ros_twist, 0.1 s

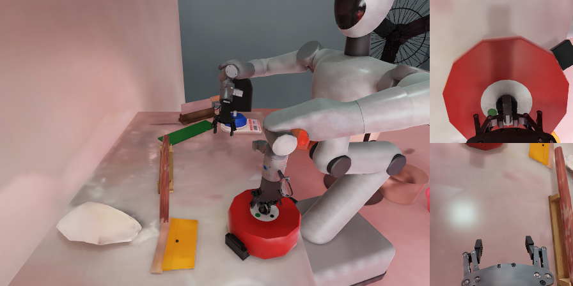R 446 -150 148, 28 62 -74, 95 -6 31, 69. L 460 265 106, -2 -13 -99, -99 16 0, 12. Camera 762 745 646, -25 -82 -51, -95 30 -1

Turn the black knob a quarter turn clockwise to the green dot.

right_twist: {linear: {x: 0.000, y: 0.000, z: 0.000}, angular: {x: 0.00, y: 0.00, z: 0.00}}
right_gripper: {position: 0.070}
left_twist: {linear: {x: 0.000, y: 0.000, z: 0.000}, angular: {x: -0.01, y: -0.01, z: -0.72}}
left_gripper: {position: 0.000}
